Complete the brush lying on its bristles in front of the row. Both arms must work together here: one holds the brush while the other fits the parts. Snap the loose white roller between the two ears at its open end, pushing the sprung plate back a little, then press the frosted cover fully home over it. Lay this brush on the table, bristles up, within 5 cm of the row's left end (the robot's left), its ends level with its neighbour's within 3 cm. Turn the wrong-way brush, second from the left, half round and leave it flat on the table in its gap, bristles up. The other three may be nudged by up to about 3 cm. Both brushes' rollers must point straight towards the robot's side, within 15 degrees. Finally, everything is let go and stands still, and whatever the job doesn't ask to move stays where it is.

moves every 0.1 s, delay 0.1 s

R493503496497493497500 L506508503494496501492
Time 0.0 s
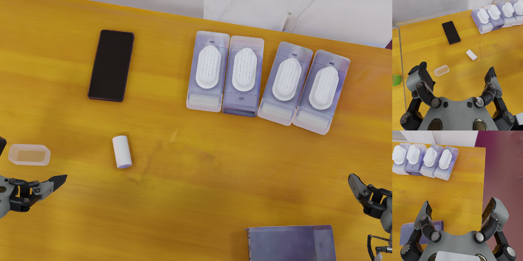C571 R586683294504561579600502494121e576675172 L440673299536556575590501456121e426664178

R486505492493486494500 L512515506487492502492
R484505490492484492500 L519514508486492502487
R485503491493484492500 L520513509487492502491
R484505491493484492500 L520515509487492502487
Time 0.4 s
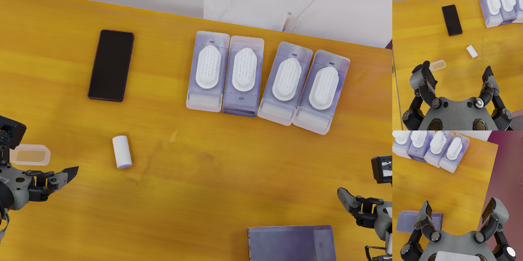C571 R579686289493569572599494516121e582674172 L444681301524572565595496469107e427667187

R485504491493484492500 L519515509486492501491e491503535
R484504491493484492500e530491505 L519516509486492501487e487500538
R485504492493484492500e533489507 L516517509486493504491
R486505490493484491500 L518516509486493503488
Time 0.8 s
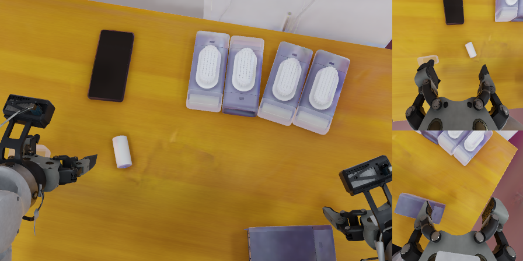C571 R573688285486576563592487536121e590672175 L450688304516584553598493482094e424667200

R486505491493484491500 L518515510486492502491e437467558
R484505491493484492500e530486515 L511517509486493505487
R485505492493484492500e534483517 L511517509486493505491
R489506490492483490495 L513517509486493504488e484462559
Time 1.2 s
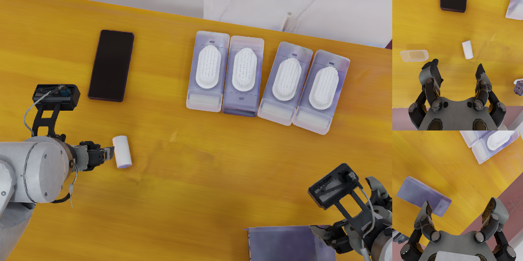C571 R566691280481585549577482561121e601667181 L458696307508594532600491499077e408656224

R487506491493483491495 L512516510486492504491
R485505492493484492500e531476525 L512515512486492504487
R485506491492484492500e537467530 L514515510486492503491e516474546
R491505492493484490500 L513515511486491504487
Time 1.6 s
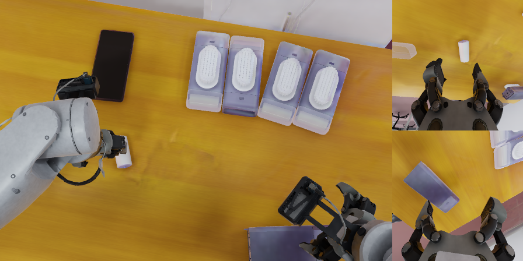C571 R559693275480591536561482578117e609660189 L463703310503599514599495511064e407646241

R489504493494484491500 L514515511486491504491
R487504492493484491500e519467535 L510508507492495502495
R488505492493484491500e515465538 L502501505
R490504494494484491500 Le498493504
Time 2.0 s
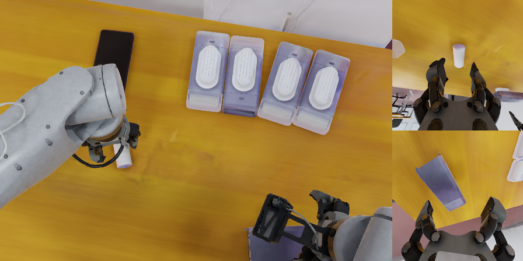C571 R553696270484596522539486591117e617649202 L467708313499600499598501521054e415639253

R488504494493484491500 Le497494503
R491501498496490495500e502476527 L498499501
R493500499498491495500
R493502496496490495500
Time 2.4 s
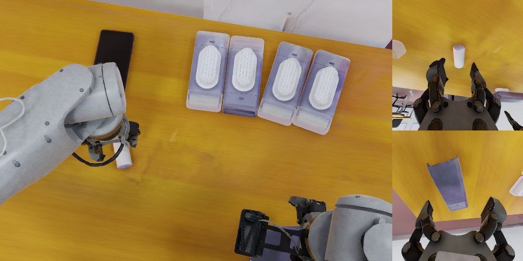C571 R549698267491599512520490598117e618639215 L467708313499600499598501521054e414638254

R489503495496490496500
R495501500498495497500e498483517
R495501499498495497500e498483516
R496500499498494497500
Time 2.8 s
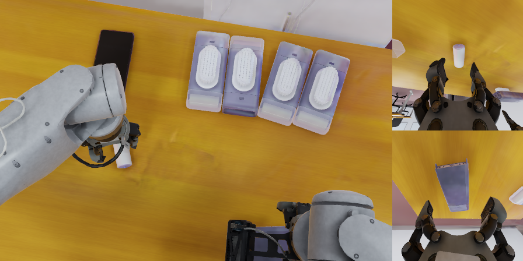C571 R546699265495600506509495599117e616634221 L467708313499600498598501521054e414638254

R494500498498494498500
R495501498498495497500
R495502498498496497500e495482515
R494501498498495498500e496478516
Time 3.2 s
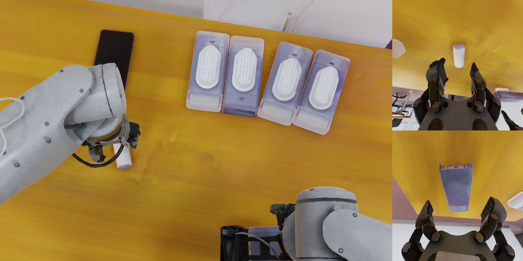C571 R544700263498600501501499600117e614631226 L467708313499600499598501521054e414638254

R499499501500496498500
R499499502
Re499494504
Re499494504
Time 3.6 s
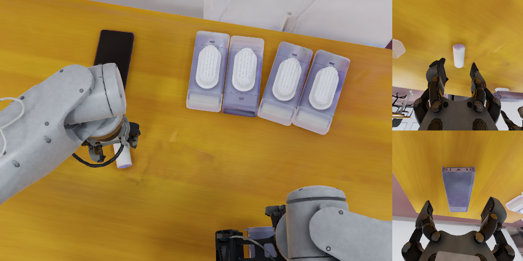C571 R543700263500600501497499600117e613626229 L467708313499600499598501521054e414638254

hold
hold
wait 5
R499513500500500500492 L500508501500500500495
R499526500500500500492 L501517501500500500495
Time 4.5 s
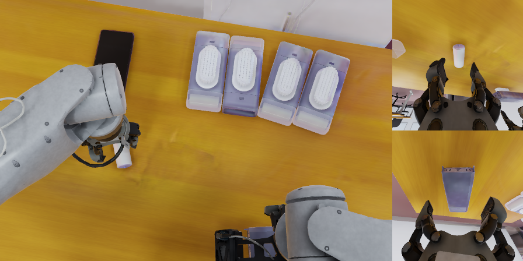C571 R543700264500600502497498600115e613625230 L467708313499600499598501521054e414638254

R499533497499501499490 L502523498499500500493
R498533497499501499494e492501507 L502523497499500500495
R498522497e495493509 L501516498e502500501
R502509500 L501509498e499496503
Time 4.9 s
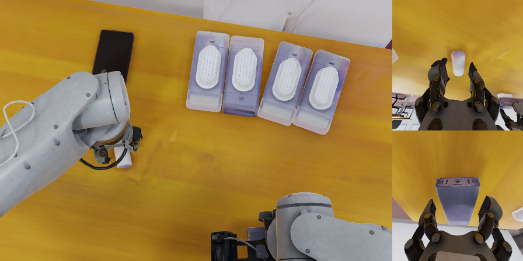C571 R542712263500600501499499600104e611628230 L468716313499600499598501521047e417641253

R501502502500500500460 L498503501500500500460
R500501500500500500460 L499501501500500500460
R501500500500500500460 L499501500500500500466
R500500499500499500460 L499501499500500500475
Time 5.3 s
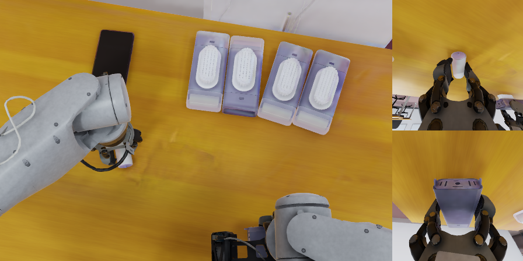C571 R543713263500600501499499600082e610627231 L468717313500600499598501521025e416640254

R500500499500499500460 L499501499500500500475
R500500500500500500460 L499501499500500500476
R497482502501501504490 L503490499500502500490
R493463503502503508490 L506479499500503500490
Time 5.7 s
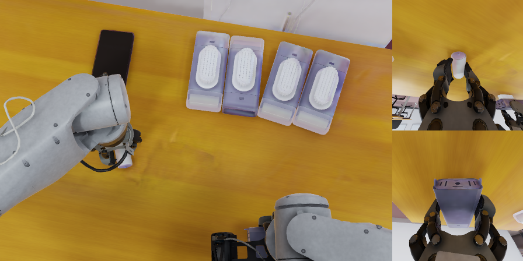C571 R542713263499600501498499600082e611626231 L468717313499600499598501520025e416640254

R488465509506505513490e517482490 L508472500500504500490
R485477511507506516490e517490486 L507472500500504500490
R487484509506506516490 L511474499501506500490e497478512
R486486509506506517490 L515476498501509500490e500476514
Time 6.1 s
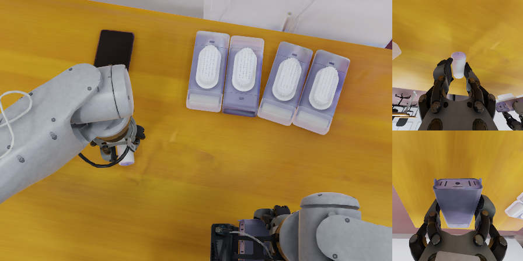C571 R536701266480598508506493600082e617622227 L471707312500600498599500515024e415635257

R485489507506506517490 L516477498501510501490
R485490507505506517490 L517477498501510501490
R485491506505506517490 L519478496501510500490
R486492507505507517490 L519478495500510500490
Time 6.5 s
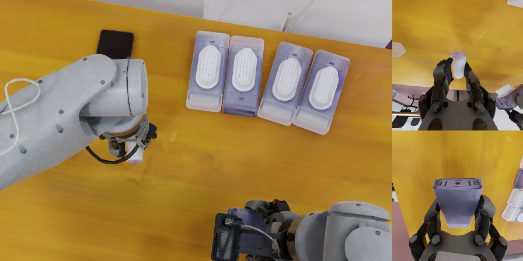C571 R528695270454587519518487598082e623624219 L479697311499600499600501500024e416626262

R485494506505507517490 L518478494500510500490e506476512
R485495507505506517490 L518478495501510500490e506473512
R485495506505506517490 L514479494501510501490
R486496507505507516490e501517484 L515481490501510500490
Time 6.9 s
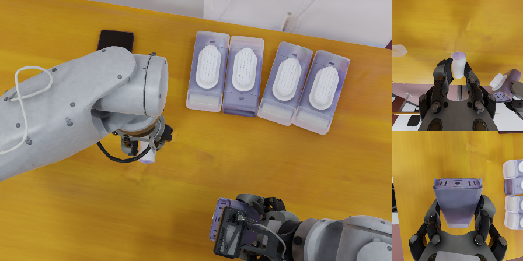C571 R521692273438573529528486595082e625628213 L485690309499600499599501488024e418620266

R485497506505506516490e499519485 L516482487500510500490
R484498506505506517490 L515482488500511500490e506479507
R485499506505506517490 L514483486500511500490e504477507
R485499506505506517490 L511484485501510501490
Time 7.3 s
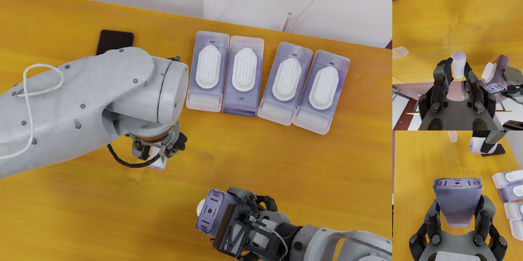C571 R514690276425552540540487591082e624634208 L491683303499600498596500474024e420614268

R483500506505506517490 L512485482501510500490
R483501506504506517490 L513485481500510500490
R483503506504505517490 L512486480500510500490e504480504
R482504506505505517490 L511487479500510500490e504477504
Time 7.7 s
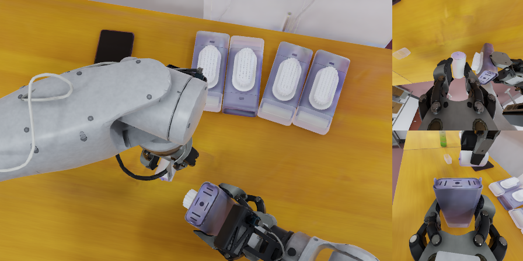C571 R508688279419529550550492586082e621642206 L497677296499600499592500461024e422609269

R482506506505506517490 L509487480501510501490
R483506505504505516490 L509489481501510500490
R488506503502503510490 L506493486500507500490
R492510502502502505490e486516496 L504498489500504500490e503485501
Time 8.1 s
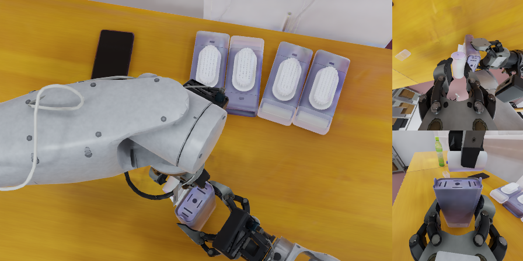C571 R502690282418507557557499582082e613651206 L500672289499600500586501449024e423602271

R495511502502502504490e487515496 L505501489500504500490e504483501
R496513501500502504490 L503502492501504501490
R496508501500501503490 L502502494500503500490
R497503500 L502502494500503500490
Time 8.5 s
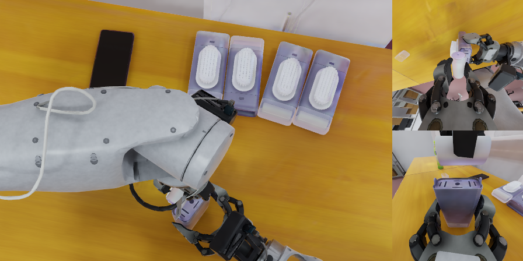C571 R500694282420501560560501580082e609656205 L502673285499600500583501445024e425598271

L502502494500503500490e504486501
L503502494e506483501
L501501496501503501490
L502501495500503501490
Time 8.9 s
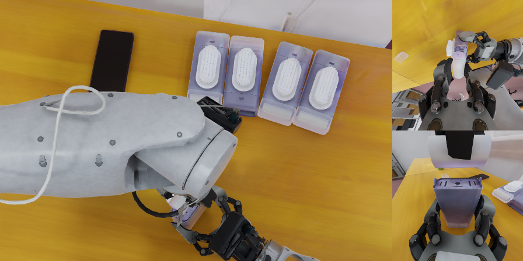C571 R500694282420500560560501580082e608656205 L503674283499600499581501442024e426595271

L502501494500503500490
L501501497e503491500
L501500499e502491500
hold
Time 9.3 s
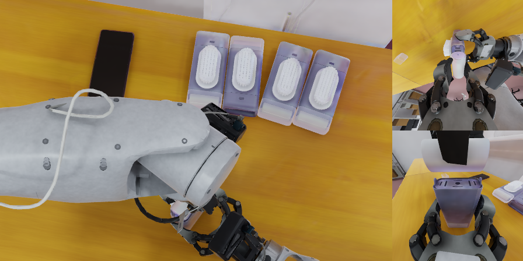C571 R500694282420500560560502580082e608657205 L504674281499600499580500440024e427593271

hold
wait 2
L500504500500499500490
L500507501
L500510500
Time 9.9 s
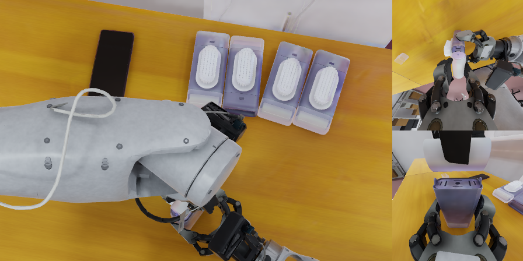C571 R500694282420500560560502580082e608657205 L504675281499600500580501440024e427593271

L500511500
L500511499e504497501
L500510499e504496501
L499505500
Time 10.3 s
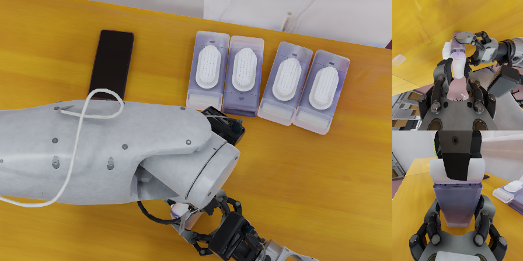C571 R500694282420500560560502580082e608657205 L504679281499600499580501440024e428594272

L500504500
L500505500
L500506499
L500506499
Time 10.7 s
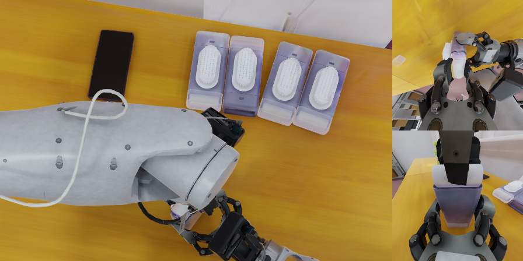C571 R500694282420500560560502580082e608657205 L504680282499600500580501440024e428593272

L500508500
L500508500e504498501
L500505500e503496500
L499504500
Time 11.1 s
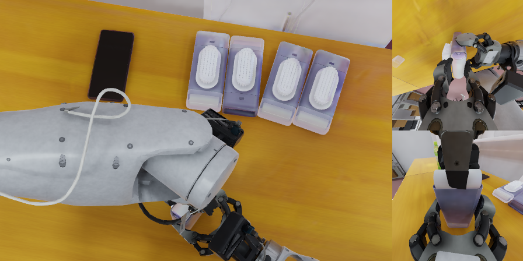C571 R500694282420500560560502580082e608657205 L504682282499600499580500441024e429593272

L499504499
L500504499
L500504499
L499504499
L499504499
L499504499
L499504499
L499504499
L499504499
L499504499
L499504499
L499502499
L499500499
L500500499500500500520
L500500500500499500520
L500500500500499500517
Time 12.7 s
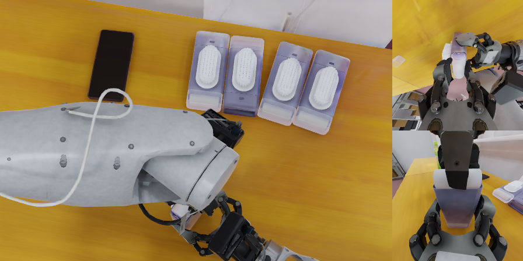C571 R500694282420500560560501580082e608657205 L504681282499600500581501441039e429593272

hold
hold
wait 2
L496479502501500500500
L492458505503499499500
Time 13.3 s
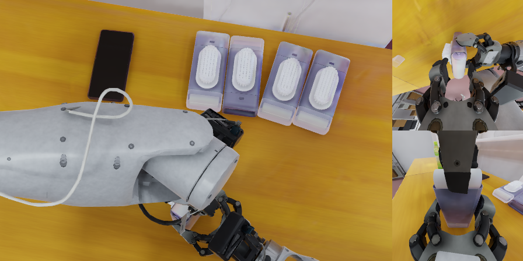C571 R500694282420500560560502580082e608657205 L504680281499600500581501441043e428592272

L483472515507496497510
L475497520509495497510
L469511519508494497506
L480508510505496498500
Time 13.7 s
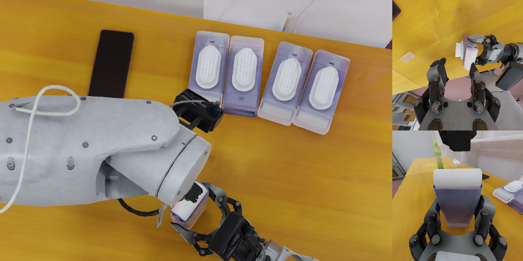C571 R500694282420500560560502580082e608657205 L496673288502599510584504446052e419588268

L479509510505496499508
L476511516507496498508
L470514518508494497505
L480510510505496498500
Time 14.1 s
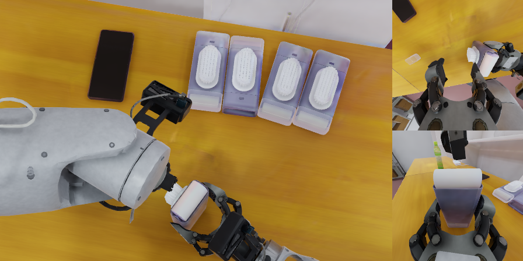C571 R500694282420500560560502580082e608657205 L487676294504598520587506452059e410590263

L479511508504496498508
L475512514507496497508
L468515515508494497505
L479510508505496499500
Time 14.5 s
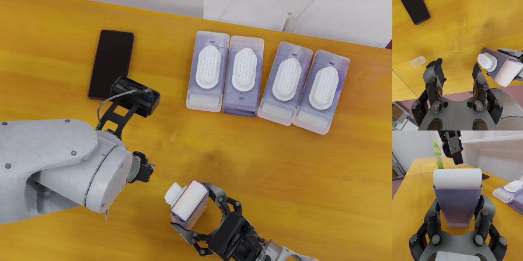C571 R500694282420500560560502580082e608657205 L476681301507594532591508459066e400594257

L478511506504496499508
L474512511508496497508
L466516511508494497506
L478511504504496498500
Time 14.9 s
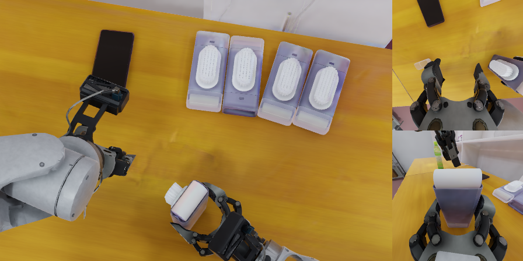C571 R500694282420500560560502580082e608657205 L466685305507590542594509466074e393597250

L478511503505496498509
L473512506508495497508
L465517505507494497505
L477512502504496498500
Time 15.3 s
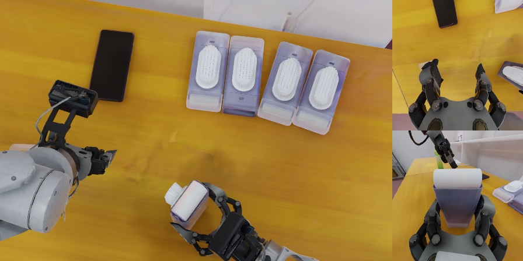C571 R500694282420500560560502580082e608657205 L455689308508585552596508473081e387600242

L475512501505496499509
L471513503508495497509
L464517500508493497505
L475512498504495499500
